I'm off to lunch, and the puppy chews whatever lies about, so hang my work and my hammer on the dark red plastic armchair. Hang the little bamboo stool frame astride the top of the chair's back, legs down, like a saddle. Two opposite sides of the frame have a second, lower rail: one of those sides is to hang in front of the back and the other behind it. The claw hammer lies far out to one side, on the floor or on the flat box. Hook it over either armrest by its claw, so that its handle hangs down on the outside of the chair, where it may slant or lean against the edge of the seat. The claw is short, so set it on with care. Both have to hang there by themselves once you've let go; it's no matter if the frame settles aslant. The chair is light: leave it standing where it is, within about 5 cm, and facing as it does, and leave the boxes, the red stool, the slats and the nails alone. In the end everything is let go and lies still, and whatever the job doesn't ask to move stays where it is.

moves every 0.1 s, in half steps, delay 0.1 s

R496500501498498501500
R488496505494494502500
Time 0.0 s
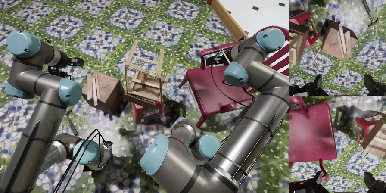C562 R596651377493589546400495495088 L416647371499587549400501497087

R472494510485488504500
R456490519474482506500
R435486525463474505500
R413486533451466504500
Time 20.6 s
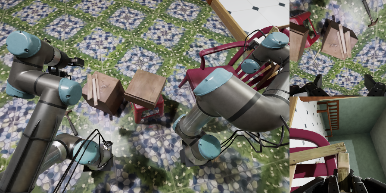C562 R693639415577498564505401490025 L416647371499587549400501497087

R503510500
R502512499
R500500500
hold
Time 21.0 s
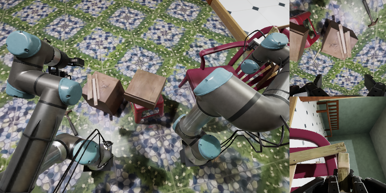C562 R693639415577497564505401490025 L416647371499587549400501497087

hold
R501498502
hold
hold
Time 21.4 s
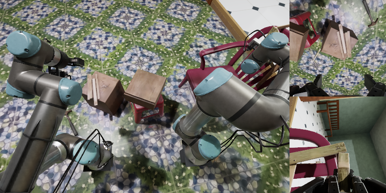C562 R693639415577498564505401490025 L416647371499587549400501497087

hold
hold
hold
hold
R500500500502500499527
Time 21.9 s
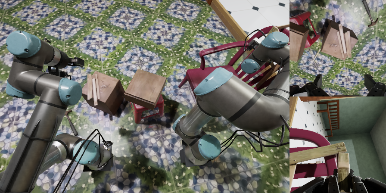C562 R693639416577498564505401490025 L416647371499587549400501497087

R499500498502500499527
R499500498502500499527
R497502497500500500526
R491500492500500500526
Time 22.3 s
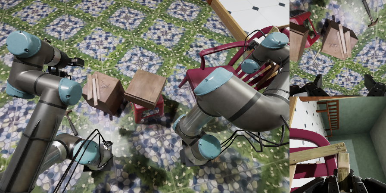C562 R693639416577497564505401490025 L416647371499587549400501497087

R483500486500500500510
R475498479
R471498475
R467498473
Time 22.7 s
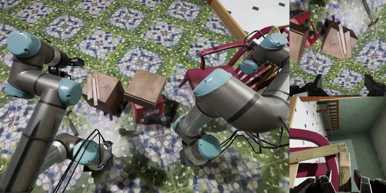C562 R692639414577497564505401490051 L416647371499587549400501497087

R466498471
R466494471
R466488471
R464484470
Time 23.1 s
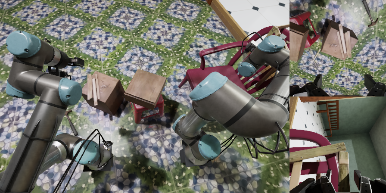C562 R688639411577497564505401490051 L416647371499587549400501497087

R466480471
R466480471
R472482476
R452460462
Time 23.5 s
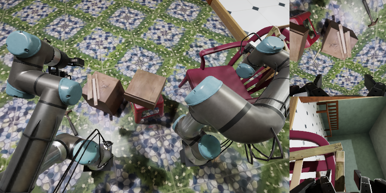C562 R684637408577497564505401490051 L416647371499587549400501497087

R434438446
R442444452
R455456462
R472474476
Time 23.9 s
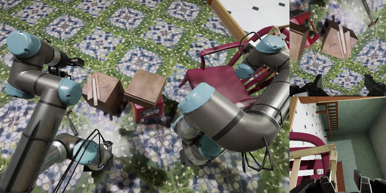C562 R678632403577497564505401490051 L416647371499587549400501497087

R484486487
R492492494
R495496497
hold
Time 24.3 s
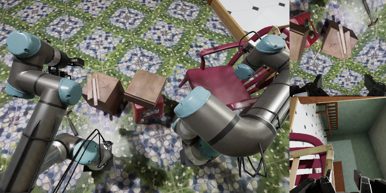C562 R675629401577497564505401490051 L416647371499587549400501497087

hold
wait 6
L498502501500498500500
L497510505500492497500
L491524511498484494500
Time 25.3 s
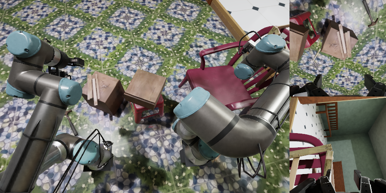C562 R675629400577497564505401490051 L416647371499587549400501497087

L484542518497472490500
L474560525496460485500
L468576530497448481500
L459592532498436478500
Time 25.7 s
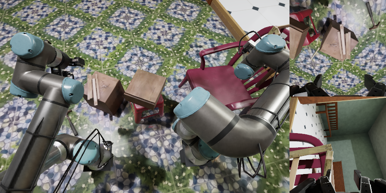C562 R675629400577497564505401490051 L415650372498588548401503489087

L450608531498428476500
L442620530497418474500
L435632525497412471500
L427640519498406470500
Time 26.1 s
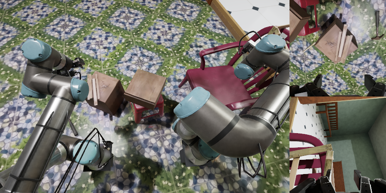C562 R675629400577497564505401490051 L409664377492589545410513459087

L424646512500402469500
L419650503501400470500
L417652491501398470500
L417652481503398472500
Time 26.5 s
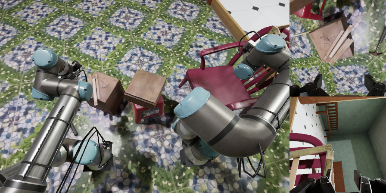C562 R675629400577497564505401490051 L400681379487590540436523427087

L416648471504400473500
L420642463505402475500
L424634456506406476500
L429624452506412479500
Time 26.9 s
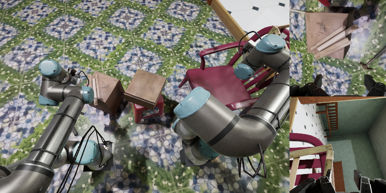C562 R675629400577497564505401490051 L391698376481592535474530408087

L438612450506420482500
L445598452504428483500
L454582455504440486500
L464564463504452489500
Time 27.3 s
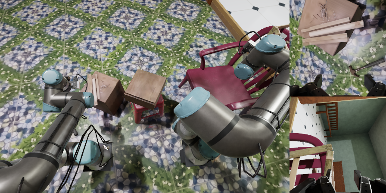C562 R675629400577497564505401490051 L383712370478593530509532406087

L474546472504464492500
L482530481502478496500
L490518488502486499500
L495510494500494500500
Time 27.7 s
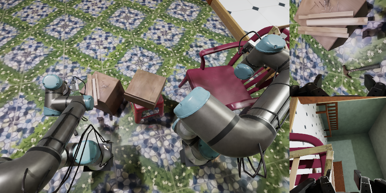C562 R675629400577497564505401490051 L379719367476593527526533409087

L497504497
hold
hold
hold
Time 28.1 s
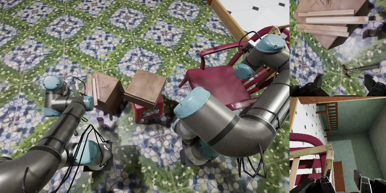C562 R675629400577497564505401490051 L379719366476593527527533410087

L498504501502496499500
L492512506502490496500
L485524513504478492500
L473540520505464488500
L459558529506448482500
L447578534509432477500
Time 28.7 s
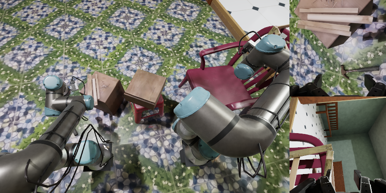C562 R675629400577497564505401490051 L378721367476594526533533412087

L434598537511420475500
L423620536513408471500
L412640529514398470500
L404660520514392467500
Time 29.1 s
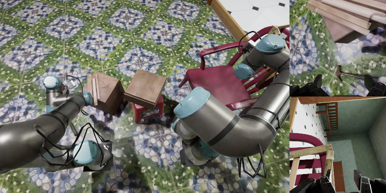C562 R675629400577497564505401490051 L370733371478595522564531430087

L400676505514386467500
L399690491514382467500
L401700475514380467500
L405704462513382468500
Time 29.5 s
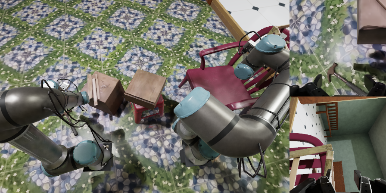C562 R675629400577497564505401490051 L358754373482597518592523469087

L414704447513386471500
L423698436511392473500
L435686429511398475500
L447668427509408477500
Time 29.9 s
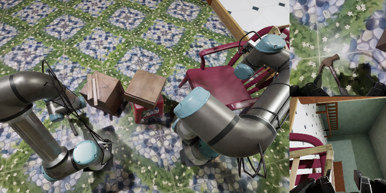C562 R675629400577497564505401490051 L347778367486598515598512516087

L461646431507422481500
L471618441507436484500
L481586456505454488500
L488556471504470492500
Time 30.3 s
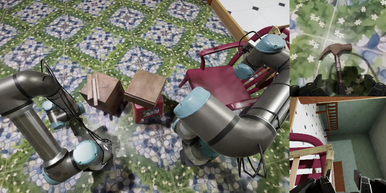C562 R675629400577497564505401490051 L343795360489598514588504546087

L494532484502484496500
L496516493502492499500
L497508497
hold
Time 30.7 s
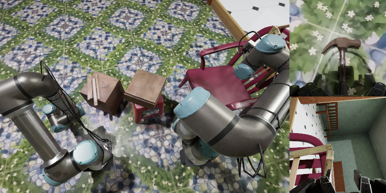C562 R675629400577497564505401490051 L341802356490599514582500557087

hold
hold
hold
hold
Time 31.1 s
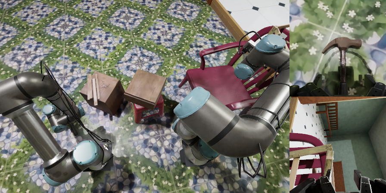C562 R675629400577497564505401490051 L341802356490599514582500557087

hold
L499506506500500500460
L499512511500498500460
L499518514500498500460
L499516514
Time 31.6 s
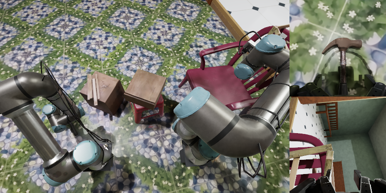C562 R675629400577497564505401490051 L341803356490598514582500558081

L499518511500498500469
L499518508500500500484
L499520506
L498520504
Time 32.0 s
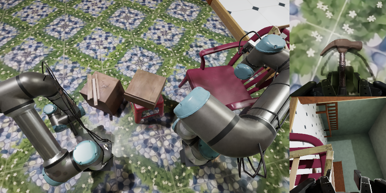C562 R675629400577497564505401490051 L341804358490598514581500558047

L500520503
L500518503
L500514503
L500514503
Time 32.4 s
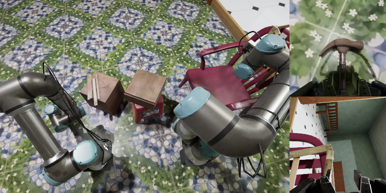C562 R675629400577497564505401490051 L340807358490598514581500558044

L500512503
L500512503
L500512503
L500510503
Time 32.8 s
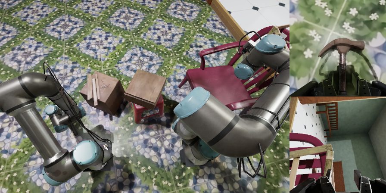C562 R675629400577497564505401490051 L340809358490598514581500558044

L501510502
L501510502
L501510502
L501508502
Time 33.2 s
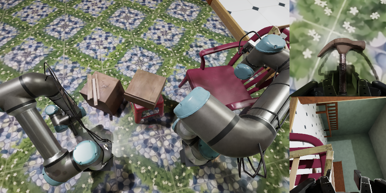C562 R675629400577497564505401490051 L340810359490598514581500558044

L501508502
L500508503
L500508503
L500508503
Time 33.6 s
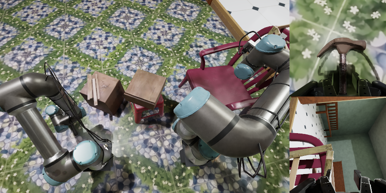C562 R675629400577497564505401490051 L340811359490598514581500558044

L501508502
L501508502500500500460
L501506502500500500460
L500504500500500500460
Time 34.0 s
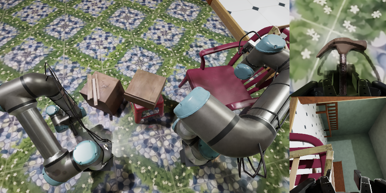C562 R675629400577497564505401490051 L340812359490598514581500558044

hold
L500502500500500500468
L500502500500500500484
L500502500500500500485
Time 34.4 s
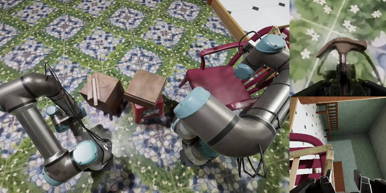C562 R675629400577497564505401490051 L340812359490598514581500558015

L500502500500500500485
L500500500
hold
L502492496
L505482491
L508474488
L507474489
L505480493
L502488496
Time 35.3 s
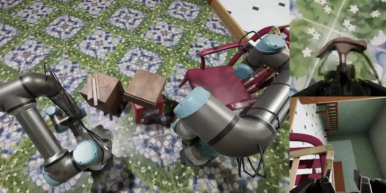C562 R675629400577497564505401490051 L341810358490598514581500558015

L500492497
L500494500
L500496500
hold
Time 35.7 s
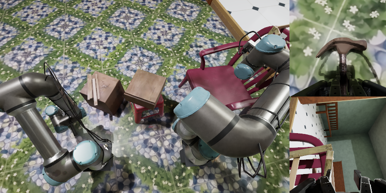C562 R675629400577497564505401490051 L341809357490598514581500558015

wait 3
L500478500
L498456501
L501418502
L506386501
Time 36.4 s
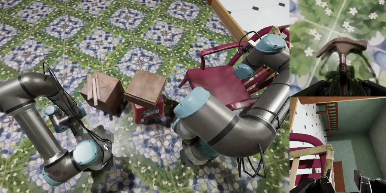C562 R675629400577497564505401490051 L341806357490598514581500558015

L518356500506500498490
L533334502509500495490
L552324506515502493490
L546364506512502493490
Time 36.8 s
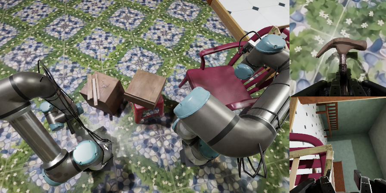C562 R675629400577497564505401490051 L342790358491598516581498558015

L558362507516502492490
L571364511519504489490
L588352518525506487490
L604346525530510483490
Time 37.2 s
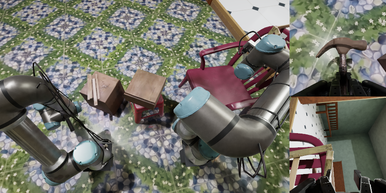C562 R675629400577497564505401490051 L349773359494597523582491557015

L585382520524510488490
L593382524525512487490
L601382528527514485490
L615372534530518483490
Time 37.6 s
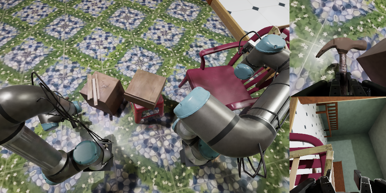C562 R675629400577497564505401490051 L360756362501594533583481552015

L627364540534522482490
L601396533527518485490
L605394535528522487490
L609392537528526487490
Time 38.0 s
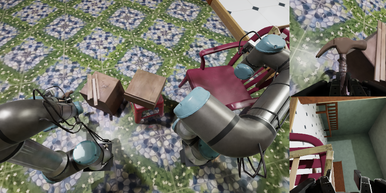C562 R675629400577497564505401490051 L373741366510589545585469543015

L621380542533530486490
L632370546534534485490
L605400535527528488490
L609396537527530488490
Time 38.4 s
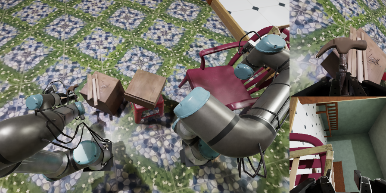C562 R675629400577497564505401490051 L385730370519583553587461530015

L613392536526534491490
L624380540531538490490
L599404532525532492490
L605396532526534494490
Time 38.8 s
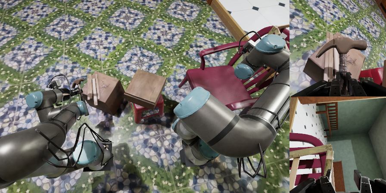C562 R675629400577497564505401490051 L399717375530575559588454514015

L611390533527536495490
L589412525522530495490
L565436519516522497490
L539462509509512498490
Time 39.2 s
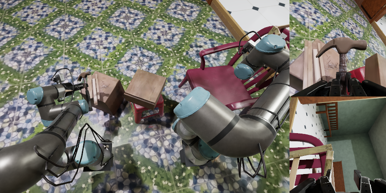C562 R675629400577497564505401490051 L412703379541567562587451495015

L521480506504506499490
L511490504
L505494503
L503496503
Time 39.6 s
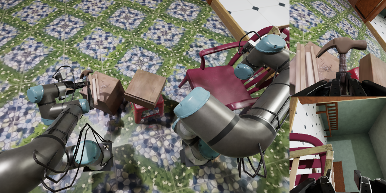C562 R675629400577497564505401490051 L416700380544565562586451490015

hold
hold
hold
hold
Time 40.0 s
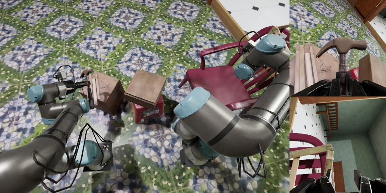C562 R675629400577497564505401490051 L416699380545565562586451490015

hold
L506496508504504502490
L529478535514514504490
L567452574530530508490
L616422614549550511490
L669396643568568516490
L647412617557558512490
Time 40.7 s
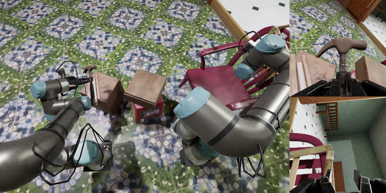C562 R675629400577497564505401490051 L423694388549560563586455475015

L687402620568566513490
L724398613578574513490
L688418585564560511490
L725416576576568510490
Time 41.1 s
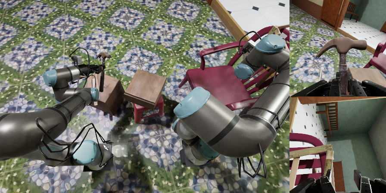C562 R675629400577497564505401490051 L445682403564545562576472442015

L746420555582570507490
L700438536565556503490
L716442518569558502490
L709452500567556499490
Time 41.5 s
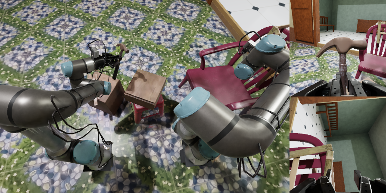C562 R675629400577497564505401490051 L468674411577531555560493420015

L698460488564552499490
L661472483553542498490
L611482483537528498490
L566490489523516499490
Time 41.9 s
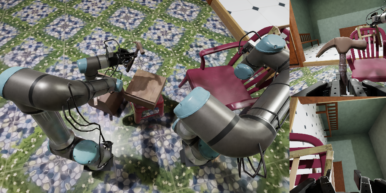C562 R675629400577497564505401490051 L494668411589517542539518410015

L535496492513508500490
L517498496506504501490
L509500498
hold
